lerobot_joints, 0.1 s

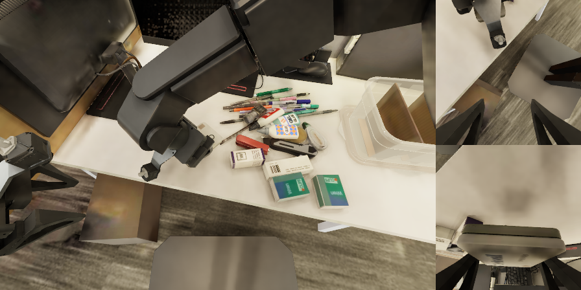R joints -91 -13 121 -88 -73 31 84, 449 72 77, 34 -36 -87, 70 72 -3, 69. L joints -38 -68 27 145 72 -19 -68, 292 243 171, 24 -43 -87, -87 -50 0, 56. Torso joints 100. Base. Camera 219 26 461, 50 0 -87, 0 -100 0
{"right_j1.pos": -90.6, "right_j2.pos": -13.1, "right_j3.pos": 120.8, "right_j4.pos": -88.0, "right_j5.pos": -73.2, "right_j6.pos": 30.8, "right_j7.pos": 84.0, "right_grip.pos": 69, "left_j1.pos": -37.5, "left_j2.pos": -68.1, "left_j3.pos": 26.8, "left_j4.pos": 144.6, "left_j5.pos": 72.2, "left_j6.pos": -18.6, "left_j7.pos": -67.9, "left_grip.pos": 56, "t1.pos": 100.0, "forward.pos": 0.0, "left.pos": 0.0, "turn_left.pos": 0.0}

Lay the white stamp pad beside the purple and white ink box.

{"right_j1.pos": -90.6, "right_j2.pos": -13.1, "right_j3.pos": 121.4, "right_j4.pos": -87.9, "right_j5.pos": -73.4, "right_j6.pos": 30.7, "right_j7.pos": 83.8, "right_grip.pos": 29, "left_j1.pos": -37.5, "left_j2.pos": -68.1, "left_j3.pos": 26.8, "left_j4.pos": 144.6, "left_j5.pos": 72.2, "left_j6.pos": -18.6, "left_j7.pos": -67.9, "left_grip.pos": 57, "t1.pos": 100.0, "forward.pos": 0.0, "left.pos": 0.0, "turn_left.pos": 0.0}
